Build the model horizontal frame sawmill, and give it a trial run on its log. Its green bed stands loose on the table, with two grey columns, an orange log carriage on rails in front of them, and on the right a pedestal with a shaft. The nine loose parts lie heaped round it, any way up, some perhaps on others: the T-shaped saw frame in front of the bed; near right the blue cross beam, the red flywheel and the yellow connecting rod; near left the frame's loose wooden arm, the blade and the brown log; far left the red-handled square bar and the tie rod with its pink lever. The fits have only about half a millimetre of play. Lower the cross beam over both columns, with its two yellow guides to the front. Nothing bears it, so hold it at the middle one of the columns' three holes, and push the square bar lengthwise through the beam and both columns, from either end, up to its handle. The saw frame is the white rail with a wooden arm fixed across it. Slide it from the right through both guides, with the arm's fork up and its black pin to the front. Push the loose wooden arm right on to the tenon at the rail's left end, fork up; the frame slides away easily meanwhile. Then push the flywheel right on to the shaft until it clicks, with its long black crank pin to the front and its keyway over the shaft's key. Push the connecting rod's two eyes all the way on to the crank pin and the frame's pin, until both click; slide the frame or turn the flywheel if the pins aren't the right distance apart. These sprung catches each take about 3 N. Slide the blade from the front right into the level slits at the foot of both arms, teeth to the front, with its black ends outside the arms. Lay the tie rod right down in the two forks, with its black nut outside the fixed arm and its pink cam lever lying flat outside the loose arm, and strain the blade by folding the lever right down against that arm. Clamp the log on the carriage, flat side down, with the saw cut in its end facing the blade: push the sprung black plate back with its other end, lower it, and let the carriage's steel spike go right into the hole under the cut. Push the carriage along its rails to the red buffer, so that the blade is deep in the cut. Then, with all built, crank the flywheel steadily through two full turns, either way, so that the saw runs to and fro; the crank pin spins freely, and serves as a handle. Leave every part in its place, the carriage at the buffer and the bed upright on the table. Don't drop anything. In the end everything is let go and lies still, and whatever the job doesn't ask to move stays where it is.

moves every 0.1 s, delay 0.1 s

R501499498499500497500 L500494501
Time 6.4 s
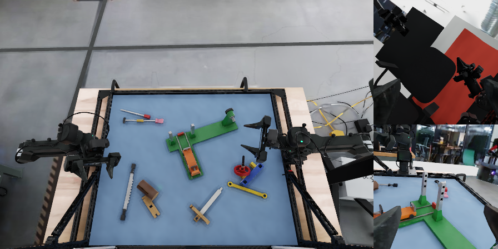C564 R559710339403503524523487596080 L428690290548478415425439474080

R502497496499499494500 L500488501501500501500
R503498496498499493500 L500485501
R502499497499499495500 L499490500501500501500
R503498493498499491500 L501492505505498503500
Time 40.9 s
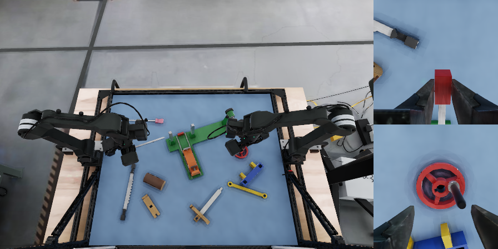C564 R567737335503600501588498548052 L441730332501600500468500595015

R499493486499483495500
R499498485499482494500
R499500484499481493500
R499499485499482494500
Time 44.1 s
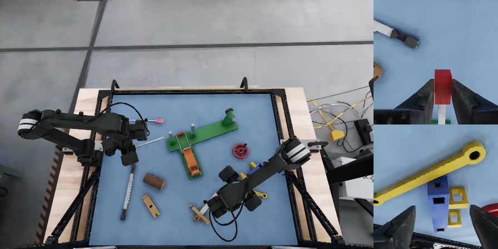C564 R562744296536587533436497577052 L441730332501600500468500595015

R500504497500496499500
R499502498
hold
hold
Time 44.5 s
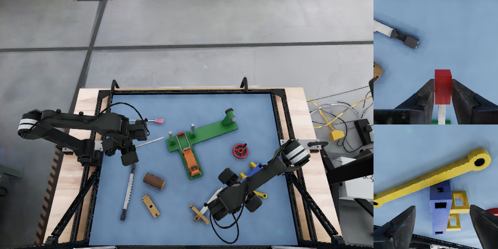C564 R562745295535587535433498574052 L441730332501600500468500595015

hold
hold
R502505502500500499488
R504509504500500499488
R507512505500499499492
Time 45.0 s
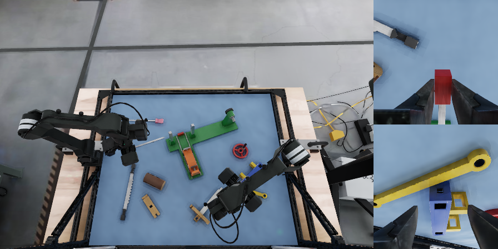C564 R563747296536586535433498574041 L441730332501600500468500595015

R506512504
R504509504
R503506503
R503506503
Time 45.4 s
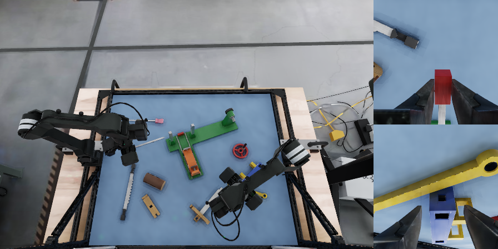C564 R565750297536586535432498573040 L441730332501600500468500595015

R503506502
R503505502500500499500
R502503501
R502503501
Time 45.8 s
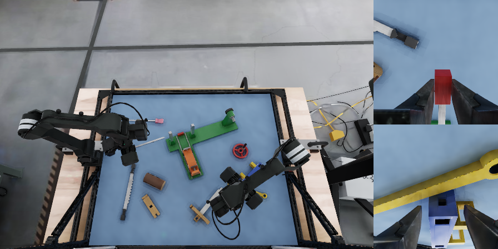C564 R565752298536586535432499573040 L441730332501600500468500595015

R502504502
R502504502
R502503502
R501502501
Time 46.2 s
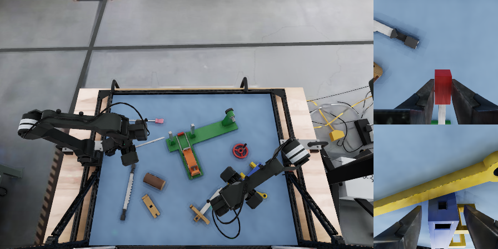C564 R566754299536586535432499573040 L441730332501600500468500595015

hold
hold
hold
R500500499500500500460
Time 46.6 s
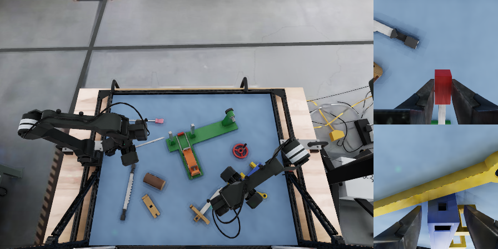C564 R566754299537586535432499573040 L441730332501600500468500595015

R501500500500500500460
R500499500500500500474
R501500500500500500475
R500500499500500500475
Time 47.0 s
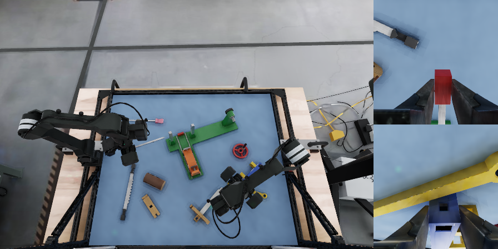C564 R566754299536586535432499573026 L441730332501600500468500595015

R500500500500500500475
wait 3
R500499501
R501496502
R500493502
R501485503
R501477503
R500476503
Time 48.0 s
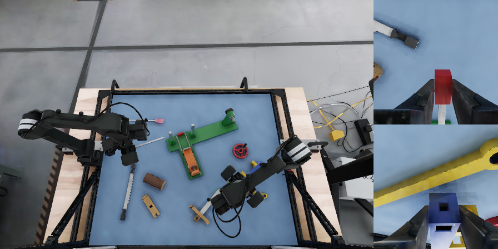C564 R566749300537586535432499574026 L441730332501600500468500595015

R499478502
R499488501
R500495500
hold
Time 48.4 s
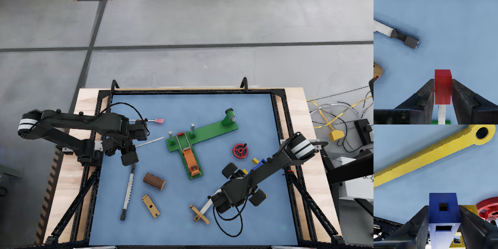C564 R566743300537586535432499574026 L441730332501600500468500595015

hold
R497498503500505501490
R495496506500510502490
R492493508500515504490
R491493509500518505490
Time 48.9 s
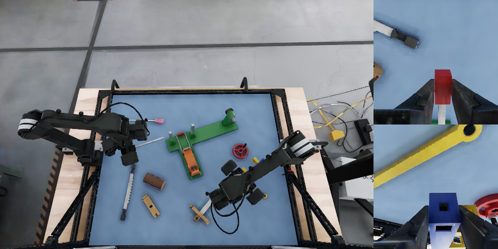C564 R564742302538587531441497581026 L441730332501600500468500595015

R490492510501520505490
R489492510501520505490
R489491511500520505490
R489491511500520505490
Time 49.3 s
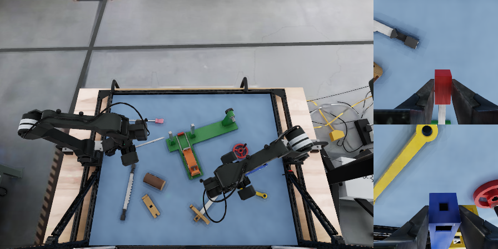C564 R560739307539590521466493594026 L441730332501600500468500595015

R490492510501520505490
R490492510501520505490
R489492510500520505490
R489491511500520505490
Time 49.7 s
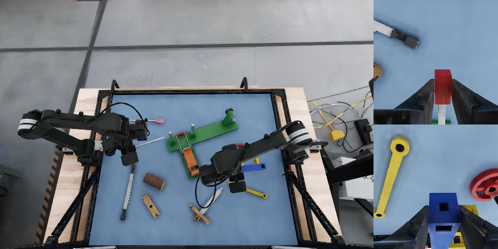C564 R557736310537592513490490599026 L441730332501600500468500595015

R489491510500520505490
R489492510500520505490
R489492510501519505490
R489491511501519505490
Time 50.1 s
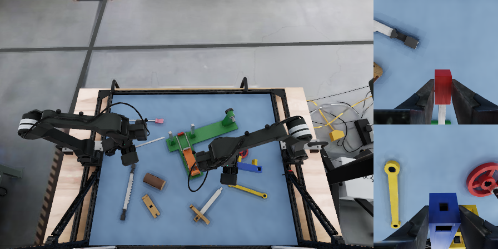C564 R552733315533595503522490597026 L441730332501600500468500595015

R489491511501520505490
R489492511500520505490
R489492510500520505490
R489492510500520505490
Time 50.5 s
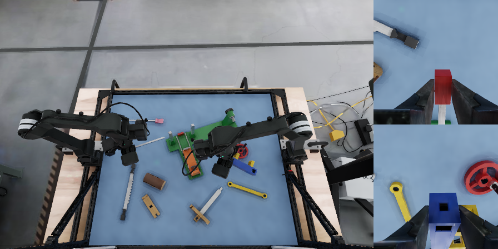C564 R548730319527596497545490589026 L441730332501600500468500595015

R488491511501520506490
R488491511501520506490
R488491511500520505490
R489491511500520505490
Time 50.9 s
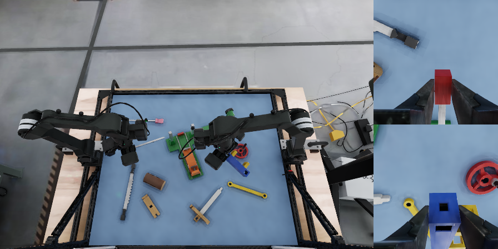C564 R543726324517598491571494570026 L441730332501600500468500595015

R489492511500519505490
R489492510500519505490
R488493510499519504490
R489494510498518503490
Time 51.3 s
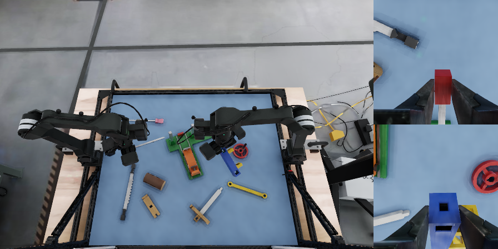C564 R539723328508599488588498548026 L441730332501600500468500595015

R489495510496519503490
R488495511495519503490
R488496511494520502490
R488496511494519502490
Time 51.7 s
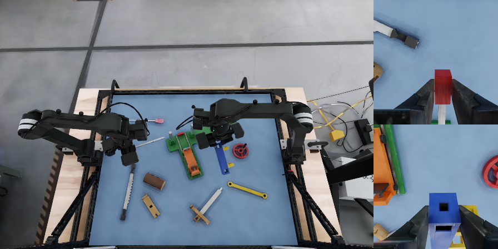C564 R535722332501598482597503523026 L441730332501600500468500595015

R488496511494519502490
R488496511495520503490
R488496511495520502490
R488496511494520502490
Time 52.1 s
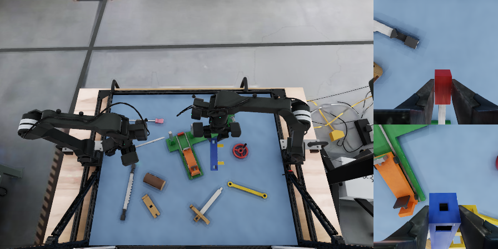C564 R530720336492597476600507494026 L441730332501600500468500595015

R488496511494519502490
R488496512495519503490
R488496512495519502490
R488496511494520502490
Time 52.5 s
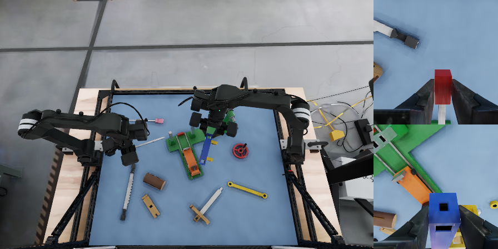C564 R525719341483595473594508468026 L441730332501600500468500595015

R488495511494520503490
R488496511494520502490
R488495512494519502490
R488495512494519502490
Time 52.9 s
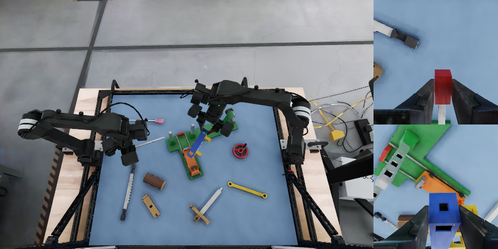C564 R521718345474592472583507445026 L441730332501600500468500595015

R488495512495520503490
R488496512495520503490
R488496511494519502490
R489495512495518502490
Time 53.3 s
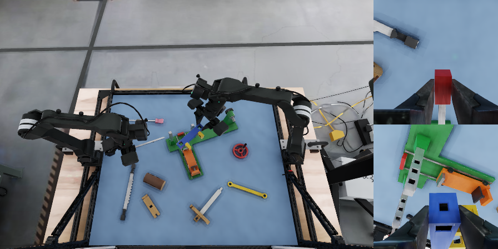C564 R516717350463589475562504422026 L441730332501600500468500595015

R493497507497512501490
R494498506497510501490
R494498506497509501490
R494497506497510502490
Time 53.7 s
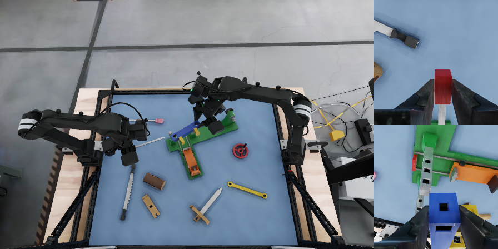C564 R513716352458588477550502414026 L441730332501600500468500595015

R495498505498508502490
R497499503499505501490
R497498502499504500490
R497499503499505500490
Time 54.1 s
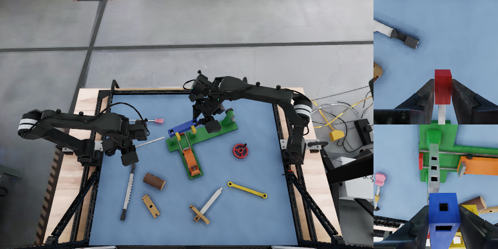C564 R511715354455587480541500409026 L441730332501600500468500595015

R496498504499506501490
R496498504498506501490
R497498502499503501490
hold
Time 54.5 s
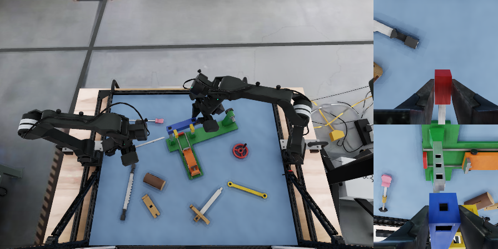C564 R510715356453586482534498406026 L441730332501600500468500595015

hold
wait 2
R500502500
R500505500
R499508500
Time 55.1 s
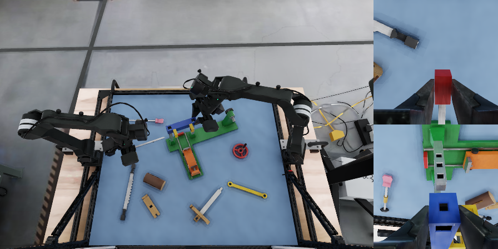C564 R510716356453586482534498406026 L441730332501600500468500595015

R499509500
R499509500
R499508500
R499507500
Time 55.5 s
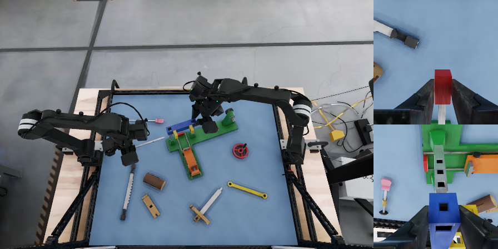C564 R510719356453586482534499406026 L441730332501600500468500595015

R499509500
R499511500
R499512500
R500514500
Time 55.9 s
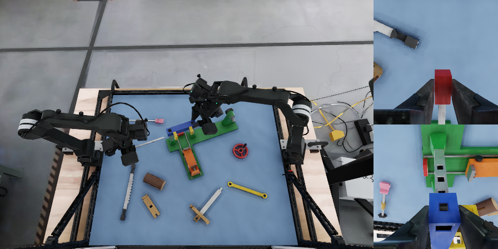C564 R509722356453586482534499406026 L441730332501600500468500595015

R500514500
R500509500
R499507500
R499507500
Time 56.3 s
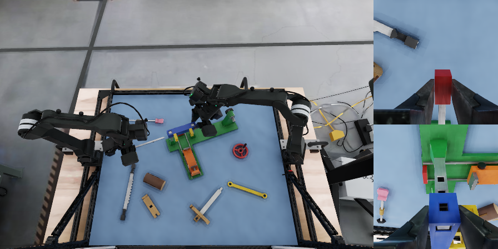C564 R510727356453586482534499406026 L441730332501600500468500595015

R500508501
R500506500
R500504500
R500503500
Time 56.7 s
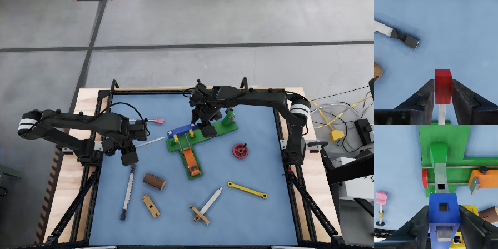C564 R510729356453586482534499406026 L441730332501600500468500595015

R500505500
R500506500
R499505499
R500502500
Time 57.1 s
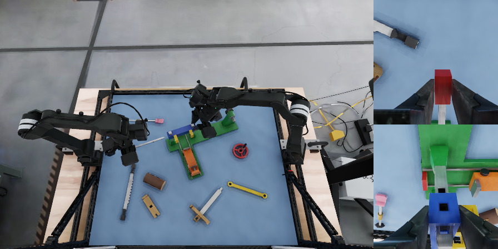C564 R510731356453586482534499406026 L441730332501600500468500595015

hold
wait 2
L502500501
L504500501
L506499502
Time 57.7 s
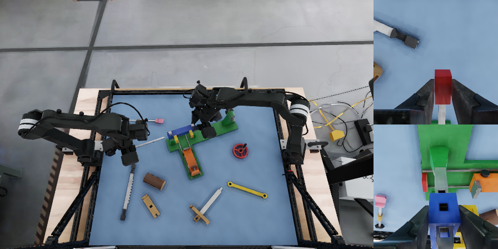C564 R510732356453586482534499406026 L442730332501600500468500595015

L506499502500500501490
L505500502
L504499501
L504499501
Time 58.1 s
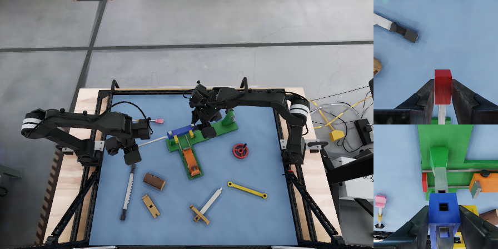C564 R510732356453586482534499406026 L444730333500600500467500595015

L504500501
L504500501
L503500501
L503500501
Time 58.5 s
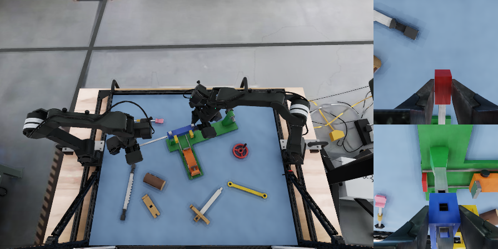C564 R510732356453586482534499406026 L445730333500600500467500595015

L503500501
L503499501
L503500501
L503500501
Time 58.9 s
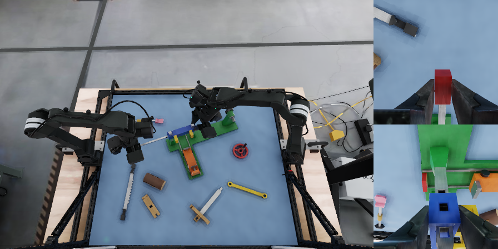C564 R510732356453586482534499406026 L446730334500600500467500595015

L503500501
L502499501
L502499501
L503500501
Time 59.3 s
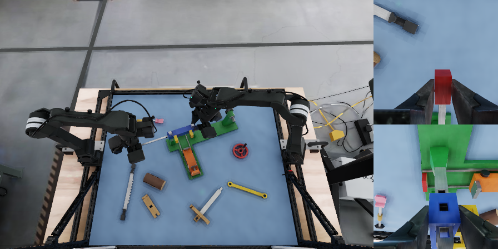C564 R510732356453586482534499406026 L447730334500600500467500595015

L503500500
L503500500
L503500501
L503500501
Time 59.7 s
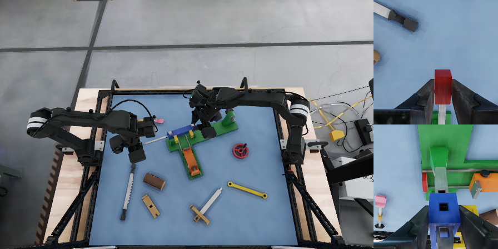C564 R510732356453586482534499406026 L448730334500600500467500594015

L502499501
hold
hold
hold
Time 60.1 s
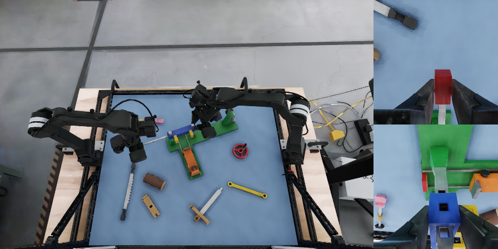C564 R510732356453586482534499406026 L449730335500600500467500595015

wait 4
L504500501
L508500502
L512500504
L513500505
L510500504
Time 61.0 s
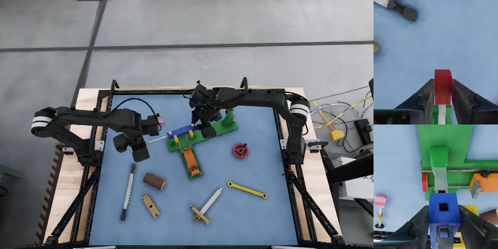C564 R510732356453586482534499406026 L452730336500600500467500594015

L510501504
L512500504
L509500502
L509500503
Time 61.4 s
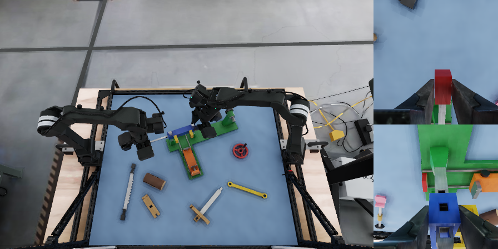C564 R510732356453586482534499406026 L456730337499600500467500595015

L513500504
L511499503
L509500503
L512500504
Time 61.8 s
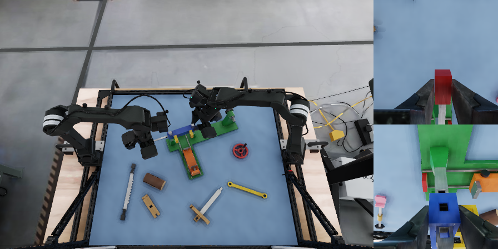C564 R510732356453586482534499406026 L460730339498600500467500595015

L512499504
L511500504
L513500504
L512499503
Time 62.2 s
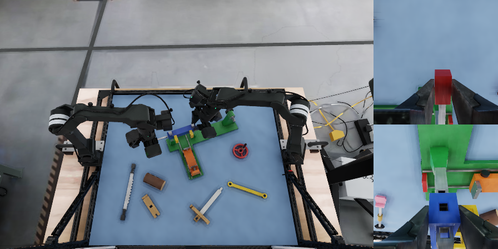C564 R510732356453586482534499406026 L465730340499600500467500595015

L510500503
L510500503
L511499503
L510499503
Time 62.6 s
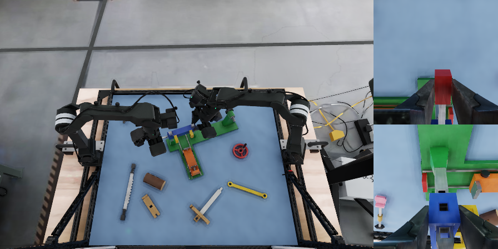C564 R510732356453586482534499406026 L468730341499600500467500595015

L509500503
L508499502
L507500502
L505500501
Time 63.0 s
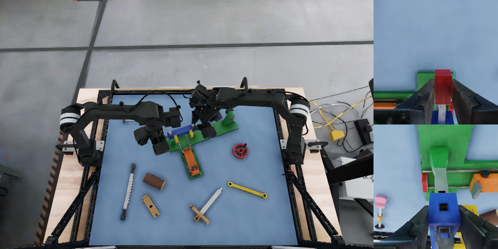C564 R510732356453586482534499406026 L472730343499600500467500595015

L506499502
L505499502
L505499501
L504500501
